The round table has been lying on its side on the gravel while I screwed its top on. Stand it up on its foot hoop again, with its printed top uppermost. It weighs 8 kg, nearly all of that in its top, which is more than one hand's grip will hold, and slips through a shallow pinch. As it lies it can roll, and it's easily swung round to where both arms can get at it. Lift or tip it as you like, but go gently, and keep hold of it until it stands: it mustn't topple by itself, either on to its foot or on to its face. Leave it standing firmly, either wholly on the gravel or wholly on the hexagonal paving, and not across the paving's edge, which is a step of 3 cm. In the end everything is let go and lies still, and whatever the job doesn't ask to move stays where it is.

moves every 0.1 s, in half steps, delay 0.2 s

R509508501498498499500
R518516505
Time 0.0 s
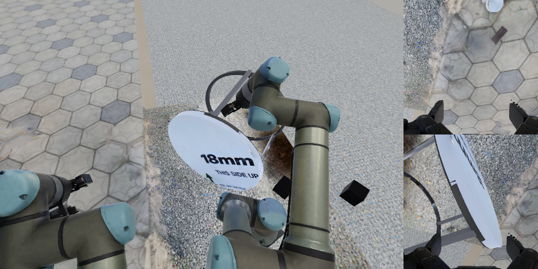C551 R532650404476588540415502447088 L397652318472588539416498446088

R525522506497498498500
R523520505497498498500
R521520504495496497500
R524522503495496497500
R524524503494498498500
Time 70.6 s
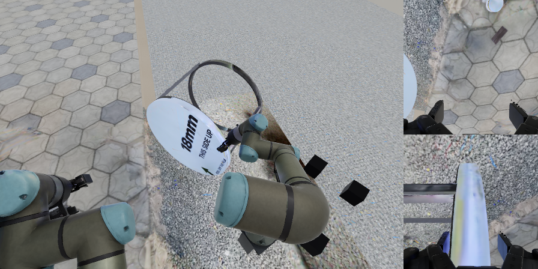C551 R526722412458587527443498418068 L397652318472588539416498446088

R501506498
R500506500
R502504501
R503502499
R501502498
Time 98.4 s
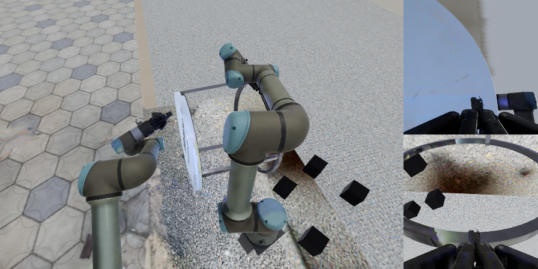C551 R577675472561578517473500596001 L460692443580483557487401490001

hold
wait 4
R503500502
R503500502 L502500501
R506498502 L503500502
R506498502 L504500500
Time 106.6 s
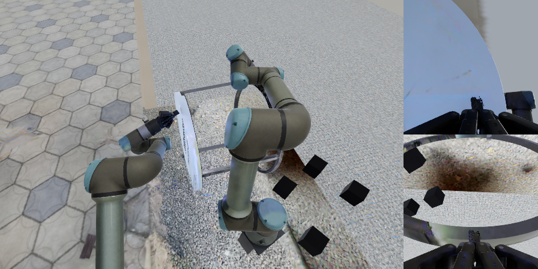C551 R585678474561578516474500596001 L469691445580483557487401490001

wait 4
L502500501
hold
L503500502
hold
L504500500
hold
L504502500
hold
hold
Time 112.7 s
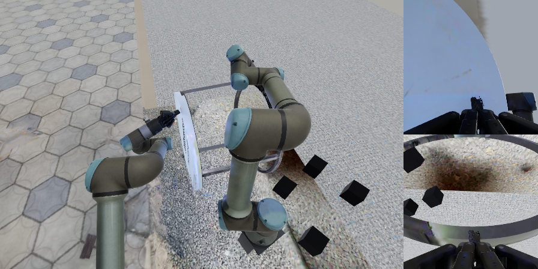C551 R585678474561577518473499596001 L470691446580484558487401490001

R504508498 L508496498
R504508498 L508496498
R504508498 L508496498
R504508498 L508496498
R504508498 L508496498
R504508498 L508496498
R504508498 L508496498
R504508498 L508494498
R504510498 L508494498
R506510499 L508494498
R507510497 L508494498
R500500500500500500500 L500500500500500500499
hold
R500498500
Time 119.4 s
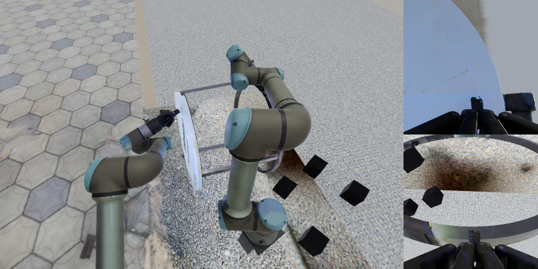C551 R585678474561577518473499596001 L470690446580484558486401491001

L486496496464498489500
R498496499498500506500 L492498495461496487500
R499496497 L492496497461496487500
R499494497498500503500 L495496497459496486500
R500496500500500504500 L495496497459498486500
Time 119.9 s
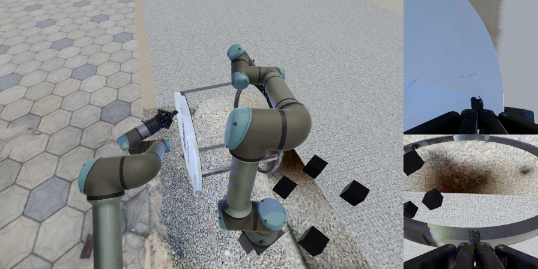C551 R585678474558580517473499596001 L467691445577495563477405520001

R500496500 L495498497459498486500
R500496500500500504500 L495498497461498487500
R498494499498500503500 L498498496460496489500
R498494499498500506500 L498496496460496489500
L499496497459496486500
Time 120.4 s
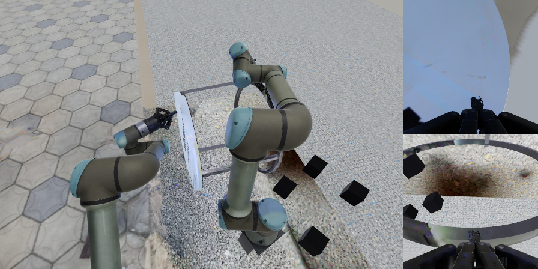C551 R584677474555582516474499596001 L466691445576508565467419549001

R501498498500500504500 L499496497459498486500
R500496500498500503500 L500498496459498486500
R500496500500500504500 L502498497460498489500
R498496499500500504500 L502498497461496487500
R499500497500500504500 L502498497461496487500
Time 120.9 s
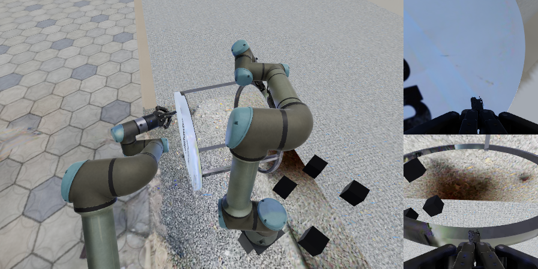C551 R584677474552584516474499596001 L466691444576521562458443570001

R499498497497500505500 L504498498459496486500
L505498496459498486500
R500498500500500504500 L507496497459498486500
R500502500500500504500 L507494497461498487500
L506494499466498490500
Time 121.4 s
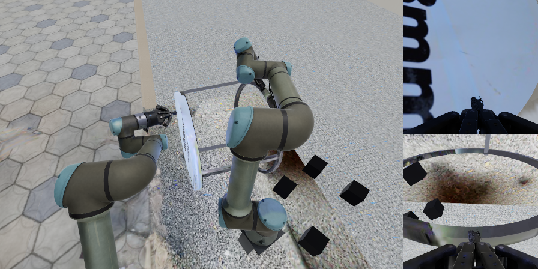C551 R584677474550585515474499596001 L466692444577531556452470582001

R501498498498498503500 L507494500472498492500
L507494500475498491500
L507494500483498494500
L506494499489500495500
L507494500494500498500
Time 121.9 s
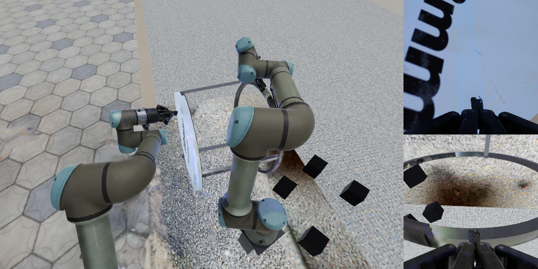C551 R584678474548587514473499596001 L467692444579537549449494586001

R500498500499500502500 L507494500492500497500
L506496502492500497500
L506494502492500497500
L504494500
L503498499
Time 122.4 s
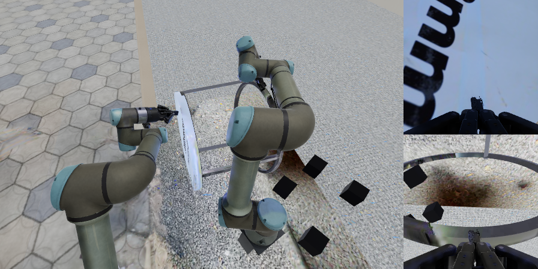C551 R584677474547587514473499596001 L468692444579538547449499586001

L501494498
L501494498
L501496498
hold
hold
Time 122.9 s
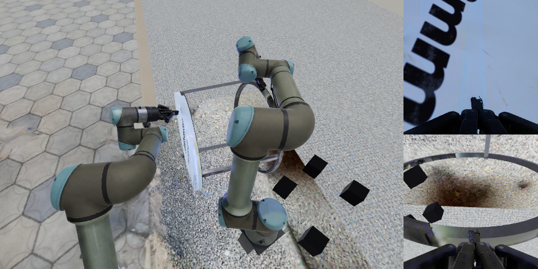C551 R584677474547587514473499596001 L469691444579539547449501586001

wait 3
R500502500 L502500501502500497500
L503500502
R500504500 L505502503503500495500
L503504502503500495500
R502504501 L505504503504500493500
L503502502
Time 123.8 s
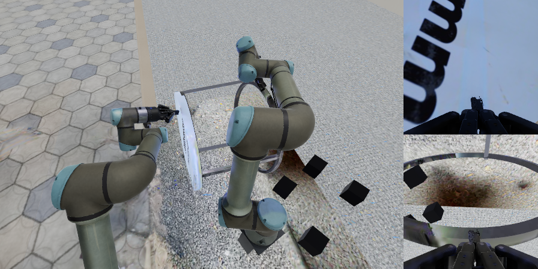C551 R584678474547587514473499596001 L469691444580536548449500586001

L502504504
L502502501501500498500
R500502500
hold
L499506502
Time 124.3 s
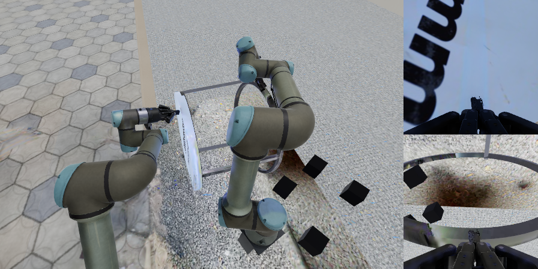C551 R585678474547587514473499596001 L470691444581533548449499586001

L499506502
hold
hold
hold
L502500501
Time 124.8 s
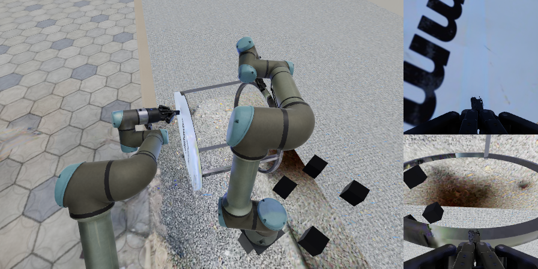C551 R585678474547587514473499596001 L470691444581533548449500586001

R501502498
L503498499
R501502498 L503498499
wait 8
L503496499
R501502498 L503496499
L504496500
R501504498 L506494499
L506494499
L506494499
R501502498 L506494499
R501502498 L504494498
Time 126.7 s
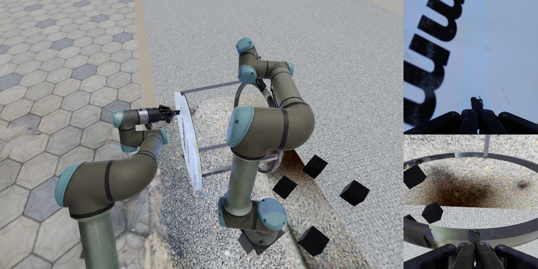C551 R585678474547587514473499596001 L470691445581533549448500586001

R501502498 L504494498
L506494499
L506494499
L506494499
R501504498 L506494499
R501504498 L506492499
R503506499 L508490498
R503506499 L510490499
R506508499 L512488500
R507508500 L514486500
R508508498 L517484499
R510508499499502502500 L519484500
R510508499 L519484500
R512508500 L521482501
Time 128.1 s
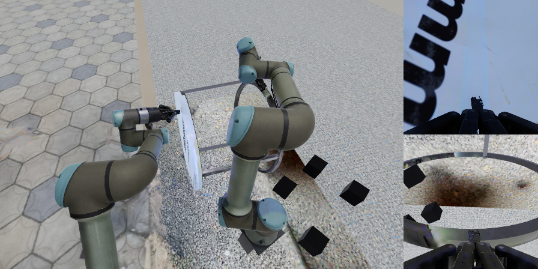C551 R585678475547587515473498596001 L471691445580534549448501585000

R513506499496500502500 L521482501
R513506499 L522482499502502501500
R512506500 L522480499
R513506501496502502500 L523480501501502503500
R515506502 L525480502
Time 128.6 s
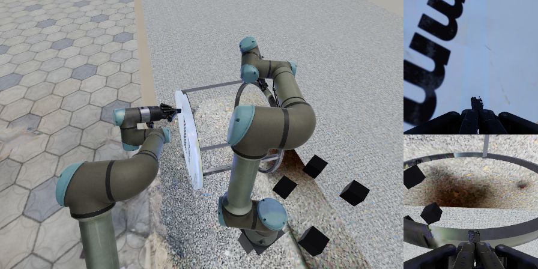C551 R587678475546588515473498596001 L473689446580534549447500585000

R516506501 L525480502
R519506500499500502500 L531474503501504503500
R500500500500500500500 L500500500500500500500
R500500500 L500500500
R490502496 L506496499
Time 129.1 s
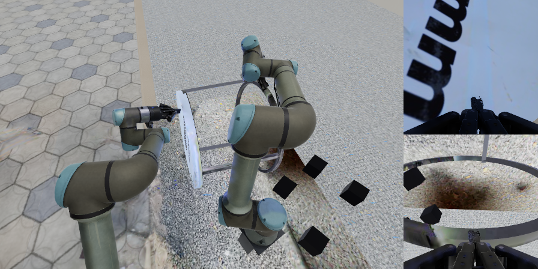C551 R587678476543589514473498596001 L470691446579535550446501584001

R495500497 L493500500
R492500497
hold
hold
hold
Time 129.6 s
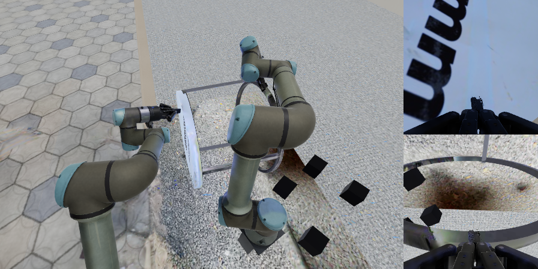C551 R586679476544589514473498596001 L471690446579535550447500585001

hold
hold
hold
hold
hold
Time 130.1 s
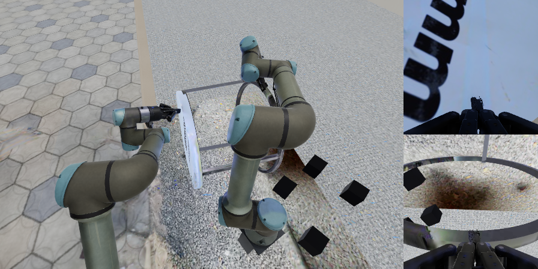C551 R586678475544589514473498596001 L471690446579535550447500585001

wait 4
R500498500
R498498499
R500496500
R503496502499502497500
R505496503500504496500
R505498503
hold
R502502504
R502502504
R503502502
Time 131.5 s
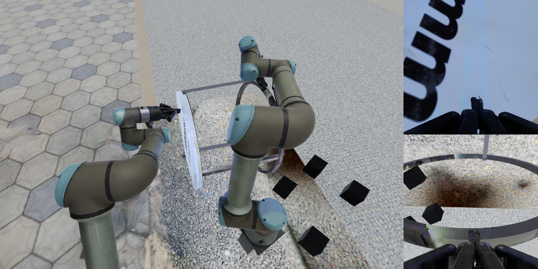C551 R587678476546588513475499597001 L471690446579535550447500585001

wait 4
R503504499
R501506498
R501506498
R501506498
R501506498
R501506498
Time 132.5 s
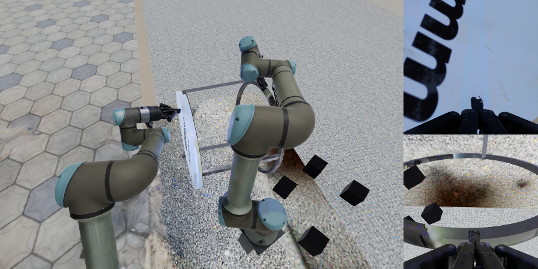C551 R587678476546588514474498597001 L471690446579535550447500585001

R501506498
R501506498
R501506498
R501506498
R501506498
R501506498
R501506498
R501506498
R501506498
R501506498
R501506498
R501506498
R501506498
R501506498
R504508498
R504508498
R504508498
R502508497
R502508497
R502508497
R502508497
R502508497
R502508497
R502508497
R502508497
R502508497
R502508497
R502508497
R502508497
R502508497
R502508497
R502508497
R502508497
R502508497
R502508497
R502508497
R502508497
R502508497
R502508497
R502508497
R502508497
R502508497
R502508497
R502508497
R502508497
R502508497
R502508497
R502506497
R500500500500500500500
hold
R500498500
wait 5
L500502500
L501502503499502497500
L502504504
L501502506501504498500
L502502504501504498500
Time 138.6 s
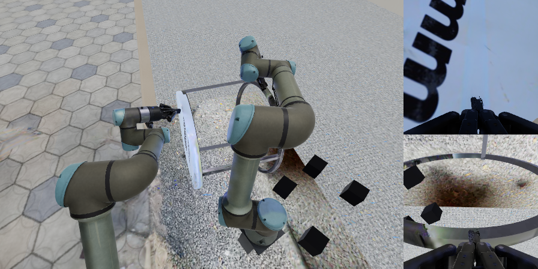C551 R587678476546588514474498597001 L471690446580534549448501585001

L502502504
L501502503501502498500
hold
L501500503501502498500
hold
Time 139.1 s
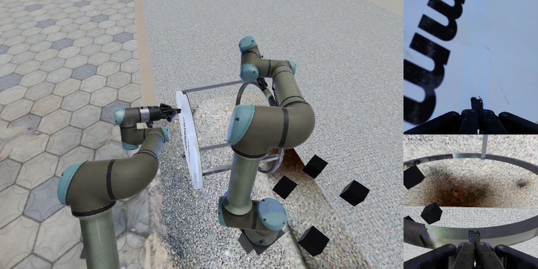C551 R587678476546588514474498597001 L471691447581533548449501586001

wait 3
R500500500
R500502500 L503500499
hold
R498504499
hold
hold
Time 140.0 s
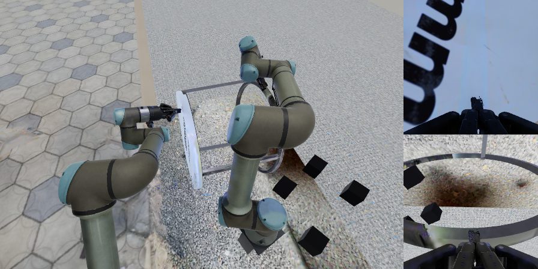C551 R587678476546588515474497597001 L472691447582533547450501586001

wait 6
L503498499
L503496499
R501504498 L504496500
R501504498 L506494499
R501504498 L506494499
R499504497 L506494499
R499504497 L506494499
R499504497 L506494499
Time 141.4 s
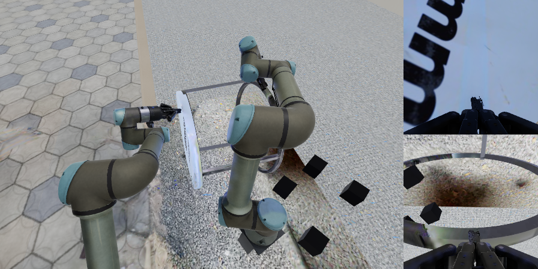C551 R587678476546587515474497597001 L472691447581533548449502586001

R499504497 L506494499
R499504497 L506494499
R499504497 L506494499
R499504497 L506494499
R499504497 L506492499
R499504497 L506492499
R499504497 L506492499
R499504497 L506490499
R499504497 L506490499
R499504497 L506490499
R499504497 L506490499
R499504497 L506490499
R499504497 L506490499
R499504497 L506490499
R499504497 L506490499
R499504497 L506490499
R499504497 L506490499
R499506497 L506490499
R499506497 L506490499
R499506497 L508488498
R499506497 L508488498
R499506497 L508490498
R499506497 L508490498
R499506497 L508490498
R499506497 L507490497
R499506497 L507490497
R499506497 L508490498
R499506497 L507490500
R499506497 L507488500
R499506497 L508488498
R499506497 L510488499
R499508497 L510486499
R499508497 L512486500
R501508498 L512486500
R501510498 L513484499
R501510498 L514484500
R501510498 L514484500
R502510497 L514482500
R502510497 L515482498
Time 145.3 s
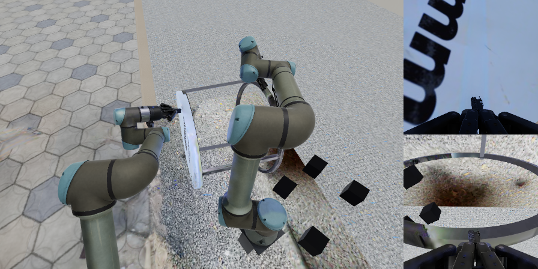C551 R587678477546587515474496597001 L472691448581534548449502586000

R504510498 L515482498
R504510498 L515482498
R504510498 L517482499
R504510498 L517482499
R504510498 L517480499
R504510498 L515482498
R503510499 L515482498
R503510499 L515482498
R503510499 L517480499
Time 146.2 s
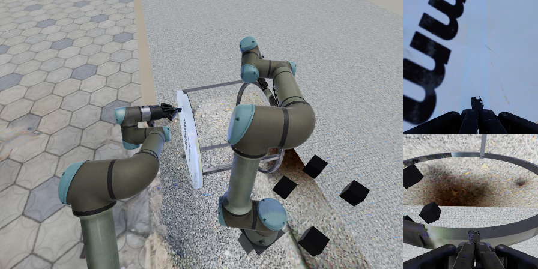C551 R588678477546587516474496597001 L473690448581534548449502586000

R504510498 L517480499
R504510498 L515480498504504500500
R504510498496500502500 L515480498
R504510498 L515480498
R504510498 L516482501
R508512498 L524476499
R507512500 L524474499
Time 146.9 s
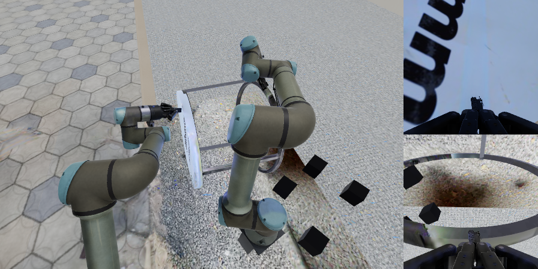C551 R588678477546588515474497597001 L473690448581534548449501586001

R508510498 L525472502
R504512498 L515478498
R507512500 L517478499
R504510498 L515478498502504501500
R508512498 L519476500
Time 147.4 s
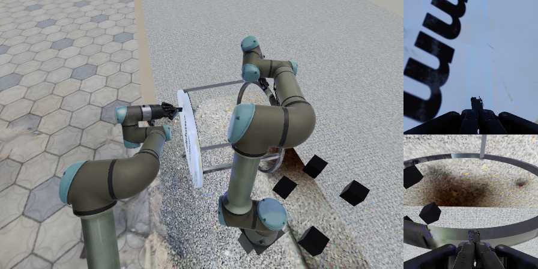C551 R588678477545588515474497597001 L473690448581534548449501586001

R510512499 L517478499
R509510496 L521472501
R514514497 L521474501
R513512499 L519480500
R509510496 L519480500
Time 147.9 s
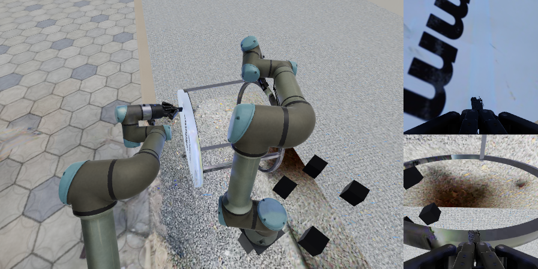C551 R589679477545588515474497596001 L474690448581535547449502586001

R511512498 L519480500
R511510498 L514482497
R500500500500500500500 L500500500500500500500
R500500500
R497498498 L488502500
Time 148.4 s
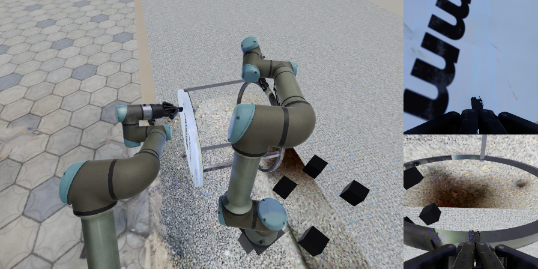C551 R589679477545588515474497596001 L474689449581535547449501586000

R496498500 L490500501
R496498500 L490500501
hold
hold
hold
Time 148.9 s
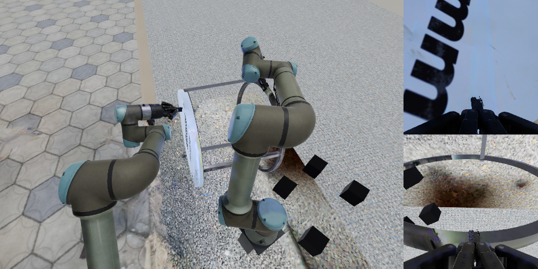C551 R588679477545588515474497596001 L473690448581535547449501586001

hold
hold
hold
hold
hold
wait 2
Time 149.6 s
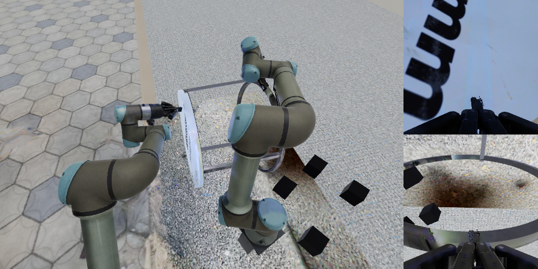C551 R588679477545588515474497596001 L473689449581535547449501586001

R501498498 L502500501501500498500
R499496497499500497500 L502502501503500495500
R499496497499502494500 L503502502504500493500
R499498497 L502506501503502495500
R501498498499502494500 L501504503503502495500
R502500497499500494500 L501506503503502495500
R502498497498500492500 L502506504504500493500
R504502498499500494500 L502504501
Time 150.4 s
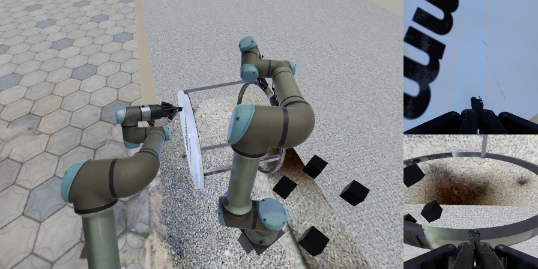C551 R588678476549586514475498597001 L473689449583530548450501587001

R504502498499500494500 L502504501503500495500
R504506498499502494500 L502504501502502497500
R503506499 L502504501
R500506500 L502504501
R500506500 L502504501
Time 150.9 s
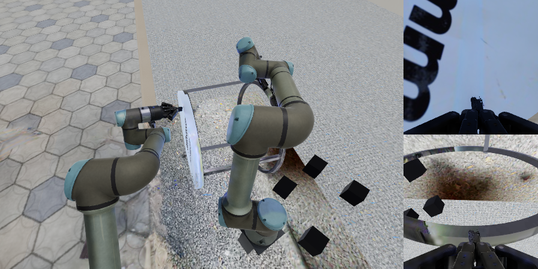C551 R589677476553584514475500597001 L474689449584526548451500587001

R500504500 L502504501
R500504500 L502504501
R500504500 L502504501
L502504501
L503504499
L503504499
L503504499
L503504499
L503504499
L503504499
L503504499
L503504499
R503502499 L503502499
hold
L503500499
R503502499 L503498499
hold
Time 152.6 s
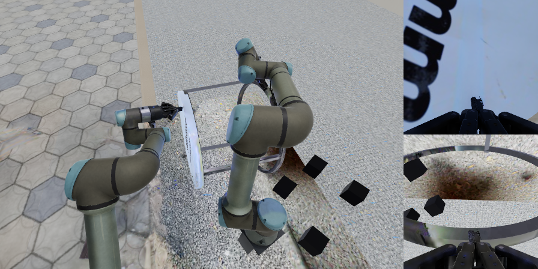C551 R589678476553584513475500597001 L474690450584526548451500587001

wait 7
L503496499
R503502499 L503496499
L503496499
L504494498
L504494498
L504494498
L504496498
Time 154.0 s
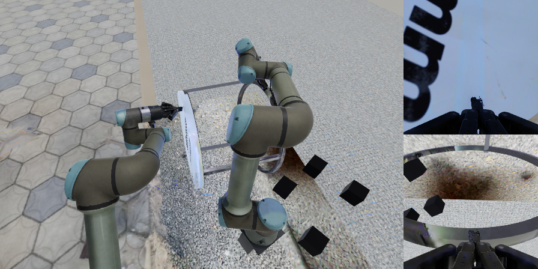C551 R589678476553584514475500597001 L474689450584526548450500587001

L504496498
L504496498
L503498499
L503498499
L503498499
L506496499
R503502499 L506496499
R504502500 L506494499
R504504500 L507494497
R504504500 L507494497
R503504499 L507494497
R503502499 L507494497
R504502498 L507494497
R504502498 L507494497
R504504498 L507494497
R503504499 L507494497
R503504499 L507494497
R504502498 L507494497
R506502499 L508494498
R506502499 L508494498
R506502499 L508492498
R506502499 L508492498
R506502499 L508492498
R506502499 L508494498
R506502499 L508492498
R506502499 L508492498
R506502499 L508492498
R506502499 L508492498
R506502499 L508494498
R504504500 L508492498
R504504500 L507492500
R503504502 L507492500
R503504502 L507492500
R503504502 L507494500
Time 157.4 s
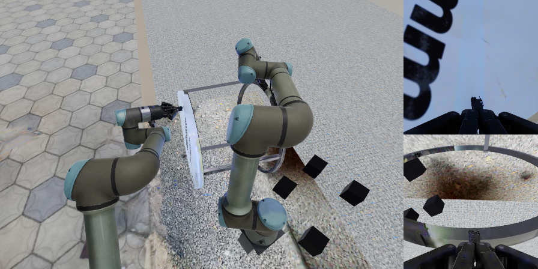C551 R589678477553584514475500597001 L474689450584526548450501587001

R503504502 L506494502
R503504502 L506494502
R503502502 L506496502
R504502500 L507496500
R504502500 L507498500
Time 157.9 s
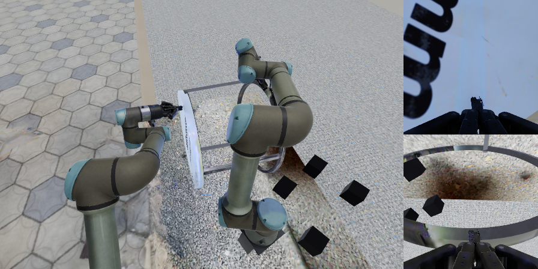C551 R589678477553584514475500597001 L474688450584526548450501587001

R503502499 L506498499
R503502499 L506498499
R503502499 L506498499
R503502499 L506498499
R503502499 L506498499
R503502499 L506498499
R504502500497500501500 L507498500
R503502502 L506498502
R503504502 L506498502
R503504502 L506498502
R503504502 L504498500
R503504502 L504498500498500499500
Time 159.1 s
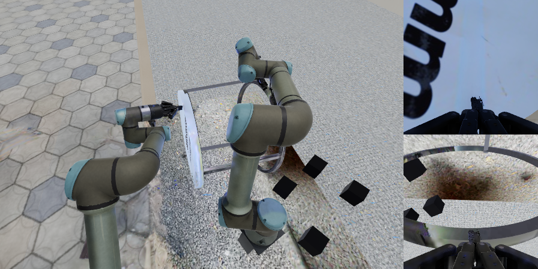C551 R589678478552584513475500597001 L474688451584526548450500587001

R503502502 L504498500
R503502502 L503498502
R502502501 L503498502
L504498500
L504500500
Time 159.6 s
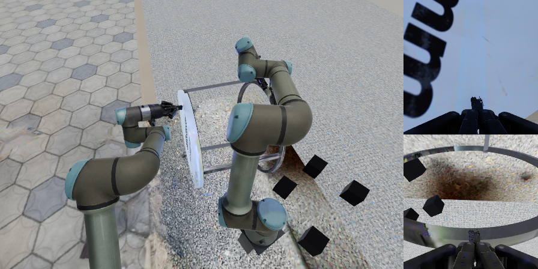C551 R589678478552584513475501597001 L474688451584526548450501586001

L504500500
L504500500
L504500500
L504500500
L504500500
R502502501498500499500 L504500500
R502502501 L504500500
R502502504 L503500502
R502502504 L503500502
R502502504 L503500502
L503500502
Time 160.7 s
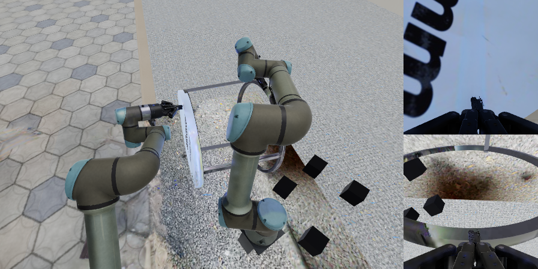C551 R589678479553584513475501597001 L474688451584526548450501586001

R502502501
R501504503 L503500502
hold
hold
hold
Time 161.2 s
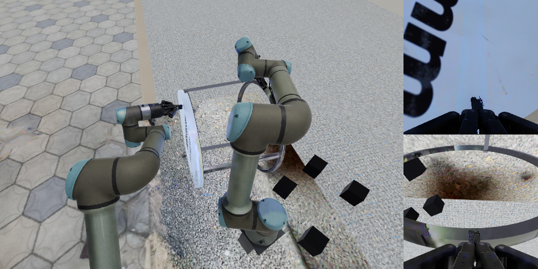C551 R589678479553584513475501597001 L474688452584526548450501586001

hold
R502502501497500501500 L502502501
L502500501498502499500
R501502503 L503500502
R501502503 L502502501
R501502503 L501502503
R501502503
R501502503 L501502503
R501502503 L501502503
